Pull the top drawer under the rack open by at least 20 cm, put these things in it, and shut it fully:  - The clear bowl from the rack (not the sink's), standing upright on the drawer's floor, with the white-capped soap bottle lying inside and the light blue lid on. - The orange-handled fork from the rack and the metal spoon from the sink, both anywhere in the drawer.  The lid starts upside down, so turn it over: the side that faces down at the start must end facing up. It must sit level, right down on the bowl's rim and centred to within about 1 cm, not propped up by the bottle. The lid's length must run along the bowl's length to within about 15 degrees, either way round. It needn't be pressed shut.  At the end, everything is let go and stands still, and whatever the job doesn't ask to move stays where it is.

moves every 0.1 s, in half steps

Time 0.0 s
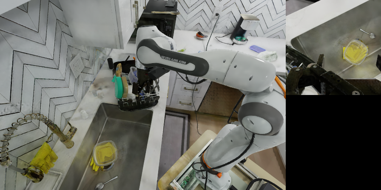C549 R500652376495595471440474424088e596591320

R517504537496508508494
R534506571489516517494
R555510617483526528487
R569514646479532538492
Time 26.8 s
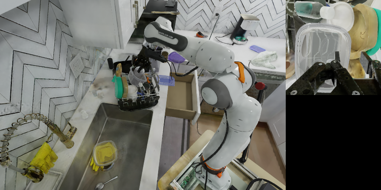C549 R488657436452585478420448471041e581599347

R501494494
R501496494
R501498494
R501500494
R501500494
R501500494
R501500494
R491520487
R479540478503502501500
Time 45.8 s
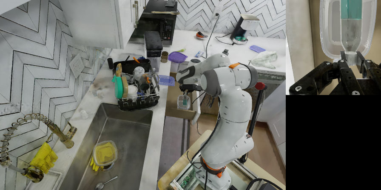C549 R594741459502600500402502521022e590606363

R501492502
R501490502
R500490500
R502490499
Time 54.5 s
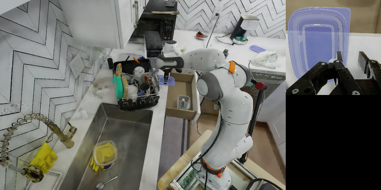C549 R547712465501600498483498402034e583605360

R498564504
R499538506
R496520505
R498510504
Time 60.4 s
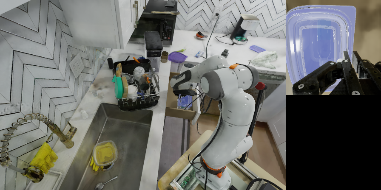C549 R579742449500600500402500520012e587603358

hold
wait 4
R498514501
R495528503
R495538503
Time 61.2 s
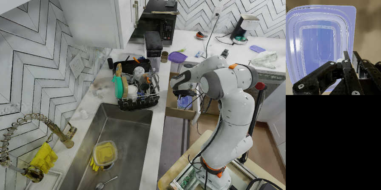C549 R578744448500600499402500520012e587603359

R494544506
R497544509
R498542511
R500530512
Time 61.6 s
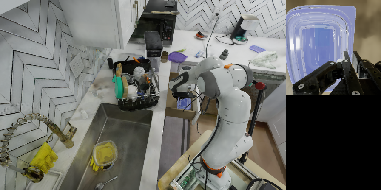C549 R578750448500600497402501520012e586606362

R500518512
R501508509
R501508509
R500508507
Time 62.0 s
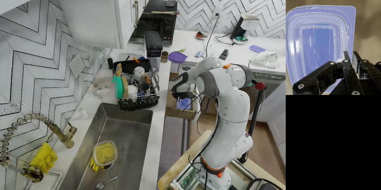C549 R578750449500600498402500520012e585606363

R502508506
R499508503503498501516
R501510502500498500516
R501510497500500500516
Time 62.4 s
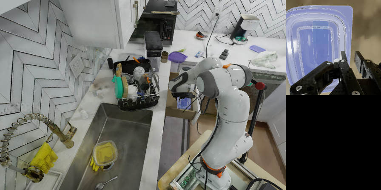C549 R577751450500600500402500519025e585607363

R504508495497500499507
R506508494
R506508494
R506508494
R506508494
R506508494
R506508494
R506508494
R506508494
R506508494
R506508494
R506508494
R506482494
R506458494
R506410494
R504362492
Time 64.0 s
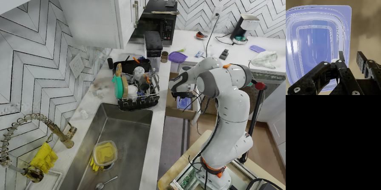C549 R577748451499600500402499519028e586606362

R504312492
R506280487
R503268479
R501270473501502497500
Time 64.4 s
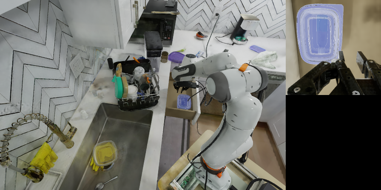C549 R577722453498600499402498518028e591598350

R483282463506498494500
R466294455511494491500
R431318438521488489500
R403338425529482486500
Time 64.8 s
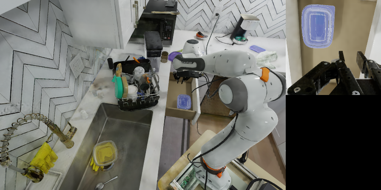C549 R569695451499600507401498511028e596593335

R380364409535476484500
R374386396540474484500
R373398394543472486500
R376404399548472485500
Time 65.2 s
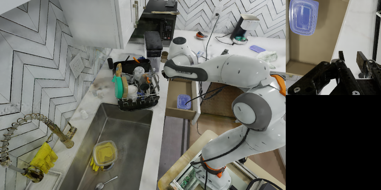C549 R546679440503597525400505495028e598591320

R376406406549470487500
R378406413552470488500
R372408443554466488500
R366412471559464488500
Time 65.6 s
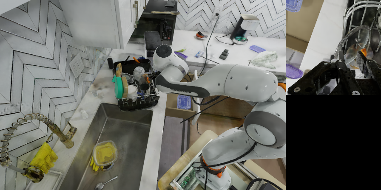C549 R523667430502588548404515478028e599591310

R372430527559464488500
R377446571559464488500
R388464621554466488500
R393478654550468489500
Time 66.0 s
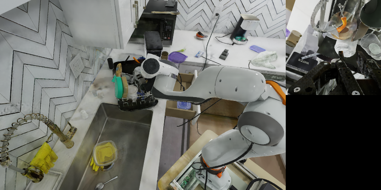C549 R505661437496570571412531464028e593591314

R401488670543472493500
R405494677537474495500
R417498676531480499500
R427498673526484500500
